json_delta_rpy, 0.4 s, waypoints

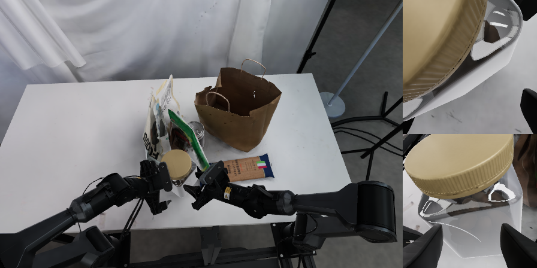R 165 15 165, 46 75 -47, 74 -62 -26, 54. L 168 117 137, 32 -36 -88, -94 -24 -24, 100. Camera -100 -9 905, 51 -1 -86, -6 -100 -2

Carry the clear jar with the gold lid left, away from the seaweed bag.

{"right": {"position": {"x": 10.0, "y": 8.3, "z": 28.5}, "rotation": {"roll": 4.5, "pitch": -2.0, "yaw": -0.7}, "grip": 0.53}, "left": {"position": {"x": -1.9, "y": -21.8, "z": 21.6}, "rotation": {"roll": -3.8, "pitch": -3.6, "yaw": -4.3}}}
